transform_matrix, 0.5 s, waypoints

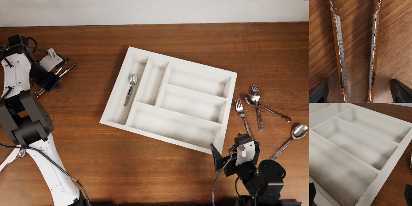R 208 -197 126, 86 31 -42, 34 -94 0, 93. L 488 428 14, 15 -8 -98, -61 -79 -3, 66. Camera 32 29 912, 37 0 -93, -2 -100 0
right matrix: 0.392 0.335 0.856 0.208 0.139 -0.942 0.305 -0.197 0.909 -0.001 -0.416 0.126; gripper: 0.093
left matrix: 0.774 -0.614 0.154 0.488 -0.610 -0.788 -0.083 0.428 0.172 -0.030 -0.985 0.014; gripper: 0.066

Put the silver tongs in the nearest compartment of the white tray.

right matrix: 0.472 0.333 0.816 0.217 0.159 -0.943 0.293 -0.207 0.867 -0.008 -0.498 0.124; gripper: 0.054
left matrix: 0.777 -0.615 0.135 0.483 -0.606 -0.789 -0.102 0.428 0.169 -0.003 -0.986 0.002; gripper: 0.024
